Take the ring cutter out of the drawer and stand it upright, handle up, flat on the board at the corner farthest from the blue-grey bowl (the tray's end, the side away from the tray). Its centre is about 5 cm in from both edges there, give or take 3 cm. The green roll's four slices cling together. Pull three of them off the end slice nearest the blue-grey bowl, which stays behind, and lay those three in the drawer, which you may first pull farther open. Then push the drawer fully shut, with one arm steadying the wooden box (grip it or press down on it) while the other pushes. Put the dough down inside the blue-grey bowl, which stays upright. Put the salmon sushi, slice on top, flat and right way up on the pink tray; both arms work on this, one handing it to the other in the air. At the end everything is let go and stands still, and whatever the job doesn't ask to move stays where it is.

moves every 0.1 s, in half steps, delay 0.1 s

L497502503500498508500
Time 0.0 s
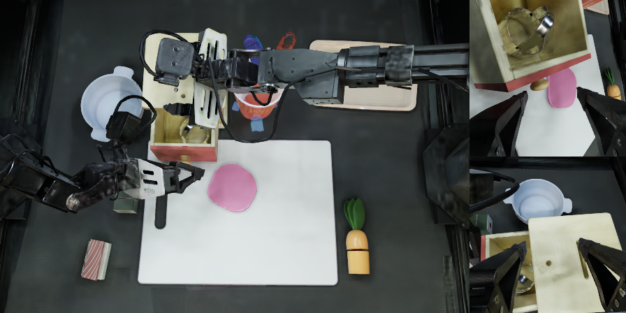C575 R472670329426565519511483598061 L480692296571562535570432477062

L496504507500496517500
L497504511499494527490
L500500514496490535490
L500500520495484540487
L500500517493482538492
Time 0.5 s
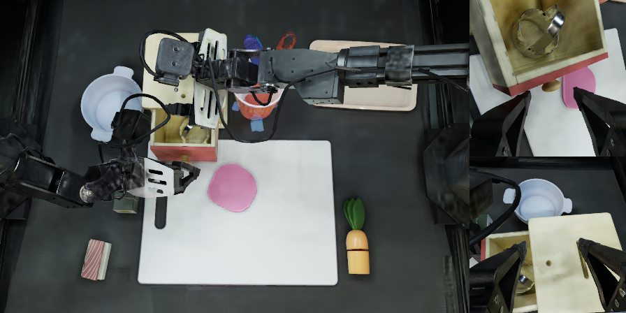C575 R472670329426565519511483598061 L477694297555575537583450476051

L499502516493484533493
L499500513495486526500
L504496507496490513500
L507494504499494504500
L509492503499496499460
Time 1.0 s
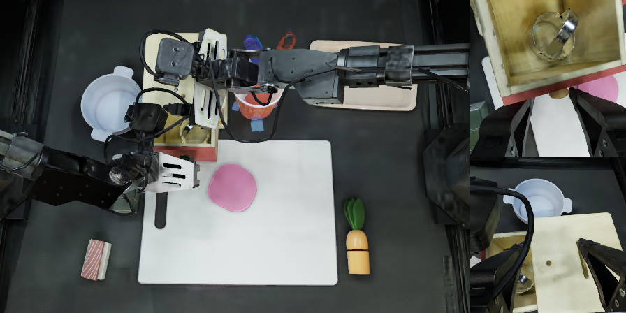C575 R472670329426565519511483598061 L476696299534585539594470484043

L510490504500498497460
L509492506500500497471
L509492506500498497477
L509492506500498497477
L507494504500500497477
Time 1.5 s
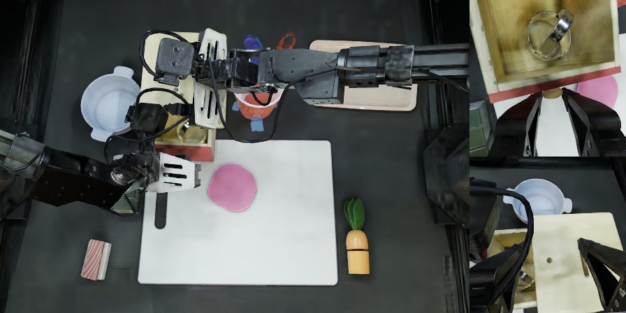C575 R472670329426565519511483598061 L476696299534586539594470484023

L510492496
L511492489
L514492474
L518492462
L517492463
L515492467
L515492467
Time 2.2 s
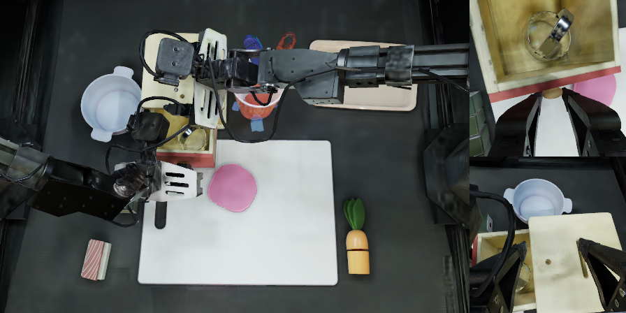C575 R472670329426565519511483598061 L477696296533585540594470485023

L515492467
L515490470
L514492474
L515492473
L514490472
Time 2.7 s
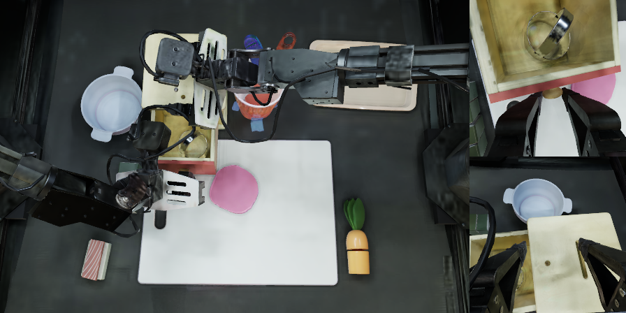C575 R472670329426565519511483598061 L477696292533585541594470486024

L515492470
L514490474
L511492480
L511490483
L513490484
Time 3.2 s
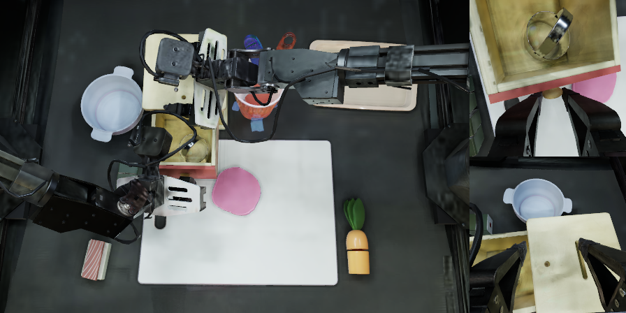C575 R472670329426565519511483598061 L478696290533585541595471486023

L510492484
L510492484
L510492484
L510492484
L510492484
L510492487
L508492491
L507492499
L508492500
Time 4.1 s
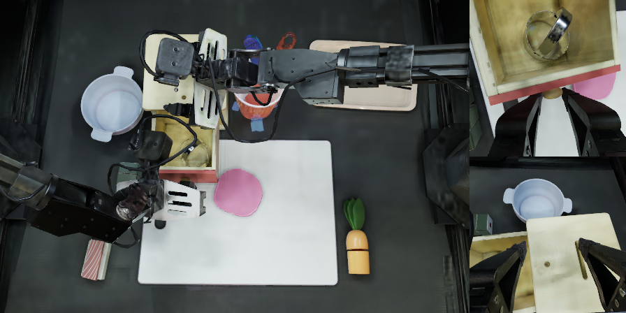C575 R472670329426565519511483598061 L478696288534585540594470485023

L506494503
L506494503
L503496503
L504494504
L503496503
L504494504
L504494504
L503496503
L504494504
L504494504
L504494504
L503496503
L501492482500500500522
L501484456500500500522
L480484452509498506520
L456490468517492511505
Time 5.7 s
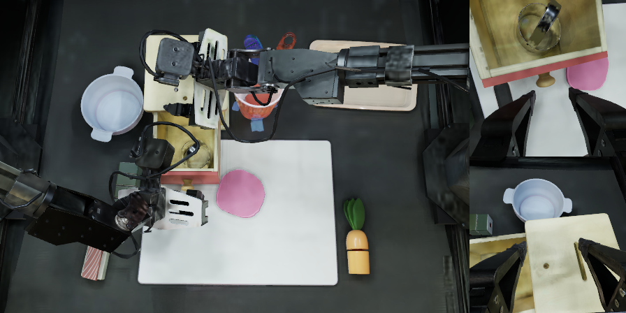C575 R472670329426565519511483598061 L479693283536585539593469483043

L429496495528484517500
L414498511534482519500
R503500494500494494500 L405496520537482522506
R506502489501488490500 L401498524538480524506
R507498482501480482495 L396500527540480525506
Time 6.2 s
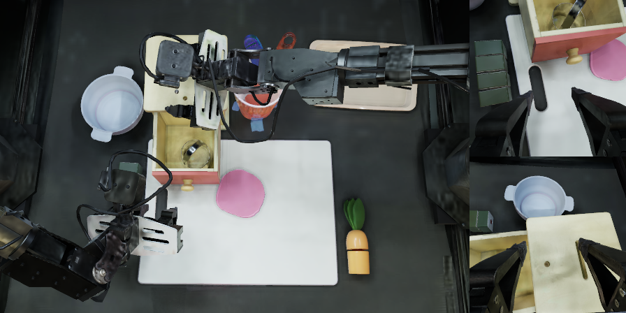C575 R473671328428567518507482598061 L465690279523578558597482485049

R505492474501476476495 L394500528543480525500
R507492473501472473493 L410498527536484521500
R508496472501472473500 L428498525528486517500
R510496470501470473495 L455500523517488511500
R508496469501470470500 L472502520510492507500
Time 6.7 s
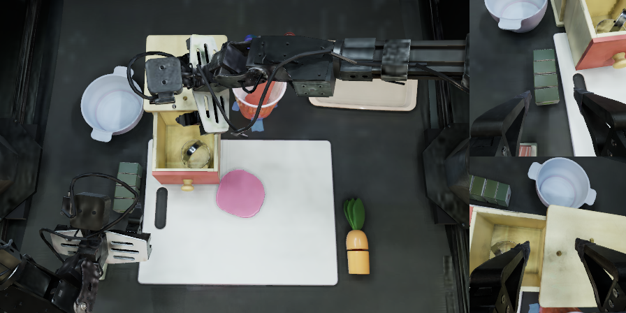C575 R475671322440580505482480596052 L449689281508564576600498491053

R508496469501470470495 L482504519507494504500
R509496465504468470500 L483504517507494504500
R509498462504466470494 L485504516506494503500
R509496462502466472500 L485504516506494503500
R509496465502468472494 L486502517504494504500
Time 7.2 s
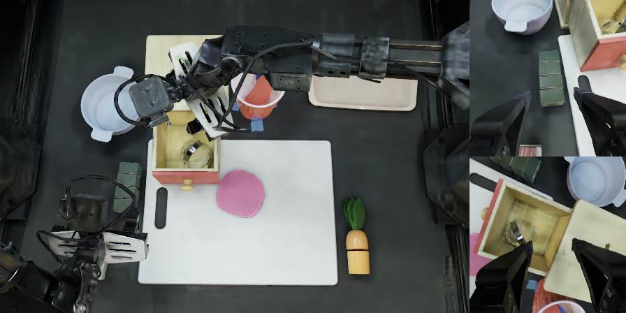C575 R478671315461592495455486588044 L448689281507563577600499492053

R511494466504468470500 L486502517504494504500
R511496463504466470495 L486502517504494504500
R511494463504466470500 L486502517504494504500
R510500467503470475495 L486502517504494504500
R510504470503474477500 L486502517504494504500
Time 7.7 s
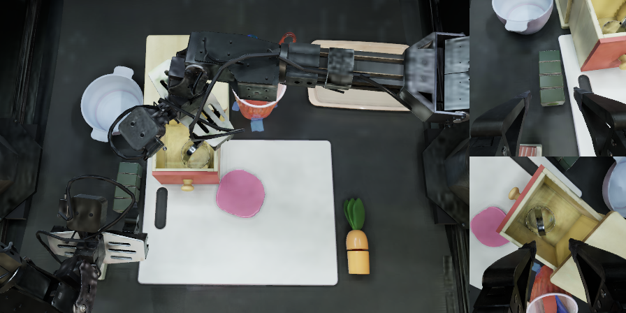C575 R481672309485598490433497574036 L448689281507563577600499492053

R504512482503484486500 L486502517506494503500
R501516490501492496500 L486502517506494503500
R497510494 L490502516503496503500
R499502496 L492504514
L492502511
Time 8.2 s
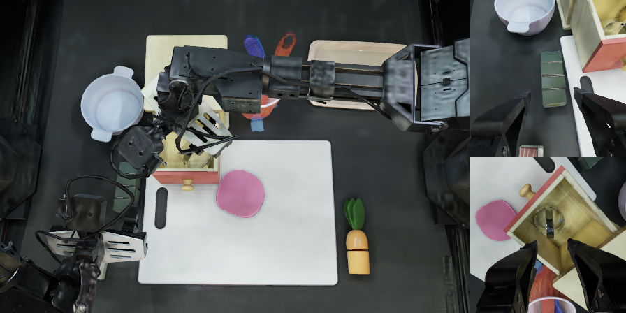C575 R482675306494599490426502568034 L447689281506562578600499493053

R501498496 L492502511
R501498496 L492502511
L493502513
L493502513
L492502511
L492502511
L492502511
L493502513
L493502513
L494502511
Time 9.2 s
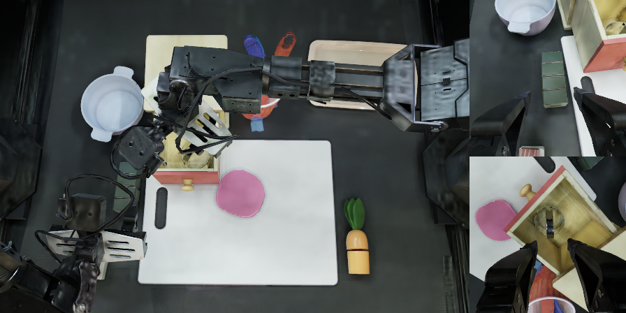C575 R482675306494599490426502567034 L447690282506562578600500493053

L494502509
L494502509
L496502507
L496502507
L496502507
L494502509
L496502507
L496502507
L497500506
L497500506
L497500506
L497500506
R500508500 L497500506
R501516499501498499500 L496500507
R499530499501494499500 L499500504
R497542497501492499500
R499556496500492497495
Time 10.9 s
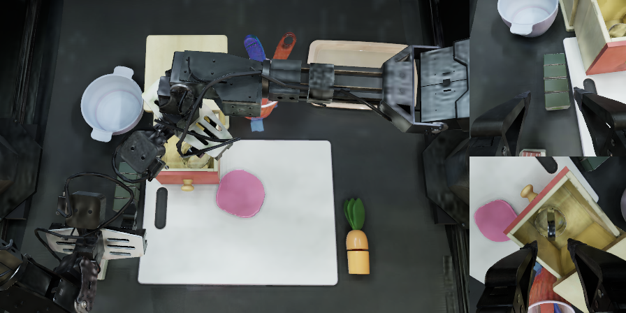C575 R482677305494599491424501565034 L447690283504562578600501494053

R500566497500492497495
R499558496500494497500
R500546497
R501530499
R501522499
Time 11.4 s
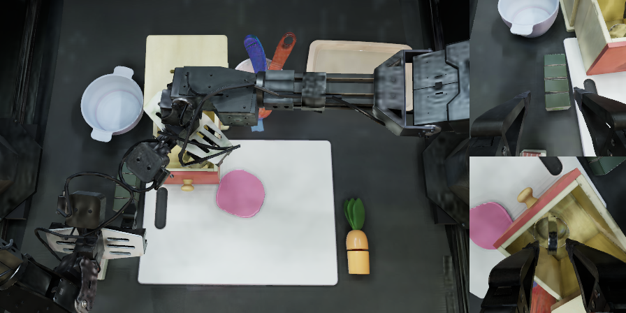C575 R481685305494599491422501562029 L446690283504562579600501494053

R500516500
R503516500
R501516501
R500514500
R501514501
R500512500
R501514501
R501514501
R501514501
R500512500
R501514501
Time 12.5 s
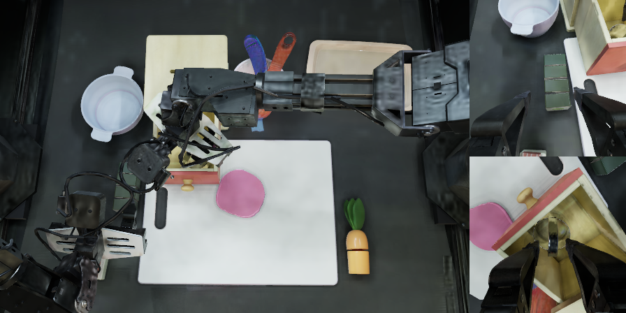C575 R481686305494599491422501562029 L446690283504562579600501494053

R500510500
R501508499
R500508500
R500508500
R500506500
R501508499
R500508500
R500506500
R500506500
R500506500
R500508500
R500508500
R500504500
R501504501
hold
R500504500500500500471
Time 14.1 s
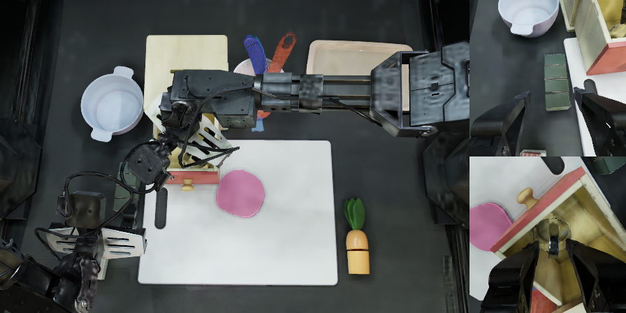C575 R481687305495599491422502562029 L446690283504562579600501494053

R500504500500500500471
R500504500500500500485
R500502500501500499491
R500502500500500500491
R500502500500500500491
R499486501500500503491
R500470503500500506491
R500438503500500511491
R499408504502500518491
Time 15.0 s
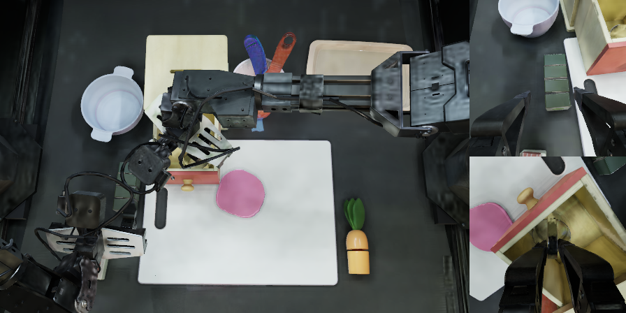C575 R481687304494599491421502562010 L446690283504562579600501494053

R499388507500500523491
R497386509500500523491
R503394506500504523491
R509400503500508520491
R530430484497520514491
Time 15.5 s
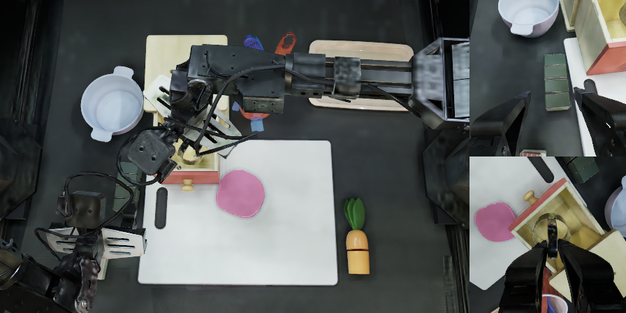C575 R482668304482598491421491561010 L446690283504562579600501494053

R549460464494534509491
R541478464494528506491
R543488456496526504491
R550494454494532503491
R542492463497528503491
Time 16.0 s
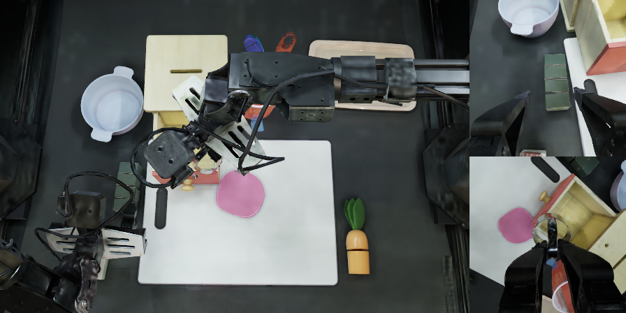C575 R491662297477597492436491577010 L446690283504562579600501494053

R545498460497528500491
R550510457497532500491
R545508463497526500491
R545516460499526499491
R548524460499530496491
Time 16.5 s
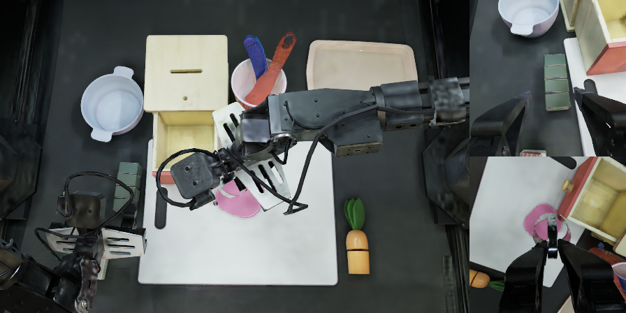C575 R502665288477597495455494589010 L446690283504562579600501494053

R545526460499528496491
R548526457499526496491
R550530457499530496491
R546528461499526496491
R546528458499526496491
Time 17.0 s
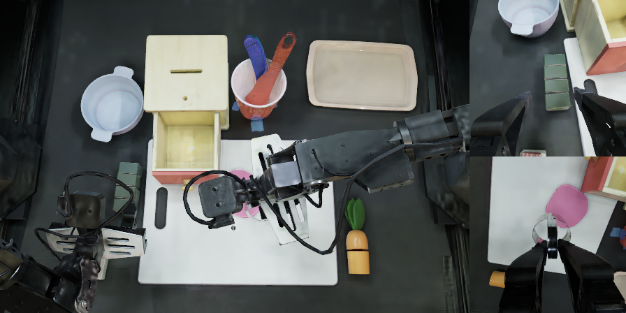C575 R513671278482598498476498597010 L446690283504562579600501494053

R549532458499530496491
R545530460499528496491
R546530458499526496491
R549532458497530494491
R545528460499526496491
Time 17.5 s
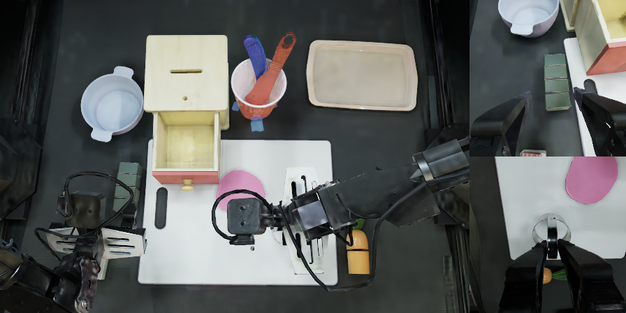C575 R524679268487599500499500600010 L446690283504562579600501494053

R541528464499524496491
R535526470500520497491
R529524476500518497491
R522520480500514497491
R515514487501510499491
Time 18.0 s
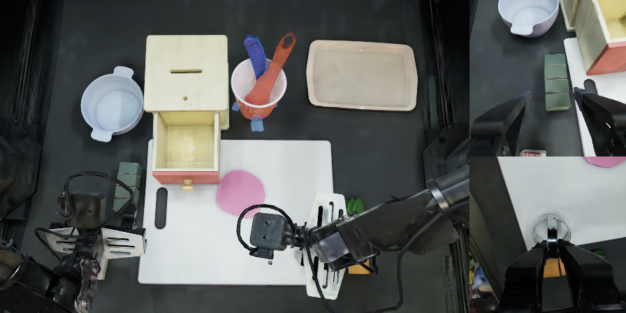C575 R533684261490600500516501599010 L446690283504562579600501494053

R508518494501506499491
R503522500
R500524503
R500526503
R500522503
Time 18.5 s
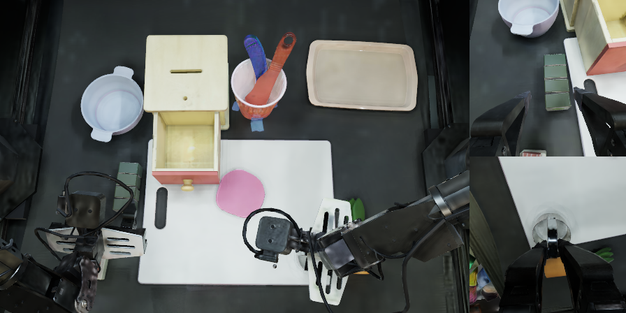C575 R534686259490600500519502598010 L446690283504562579600501494053

R501524501
R500526503
R501524504
R501518504
R503518506
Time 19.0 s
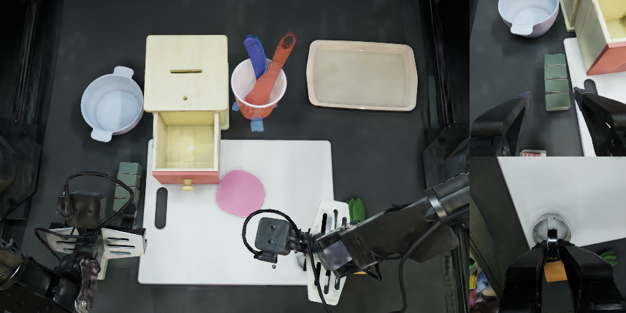C575 R534688259490599500519502598010 L446690283504562579600501494053

R504518504
R504518504
R504518504
R504518504
R504518504
R504518504
R504518504503502497521
R504518504503502497521
R504518504503502497515
R501512504
R501512504
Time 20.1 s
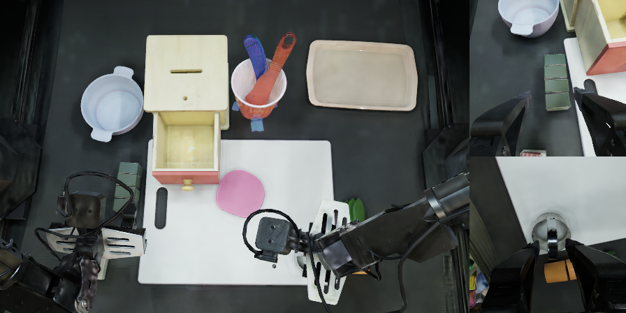C575 R534689259490599500520502598029 L446690283504562579600501494053

R501512504
R503512506
R501488504
R501466504
R483444512500508500500
R465428519496516504500
R442448536493528507495
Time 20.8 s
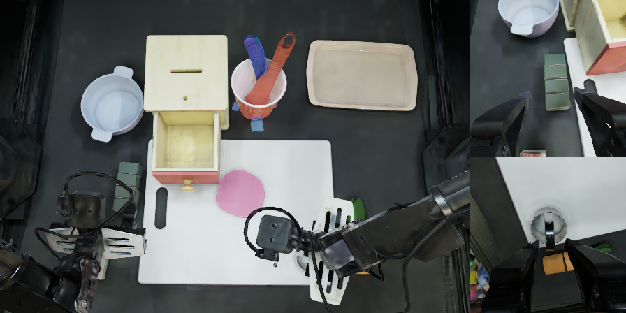C575 R535684259492600501521501598029 L446690283504562579600501494053

R428468550492536506495
R438484543493530504500
R440494545493532504495
R434498547493534504495
R441498540494530503500
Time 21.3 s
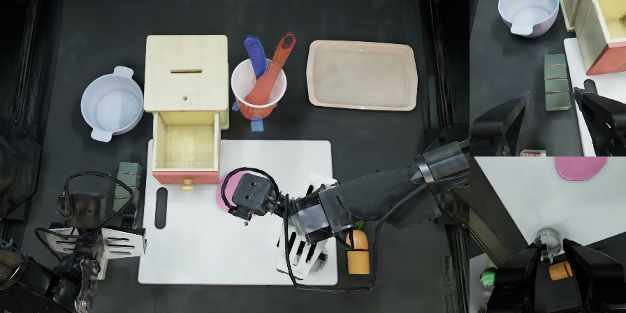C575 R523677267488599496541508591022 L446690283504562579600501494053

R437498547493532504500
R433498549493534504500
R441498543493530504500
R437498547493532504492
R433496549493534504492
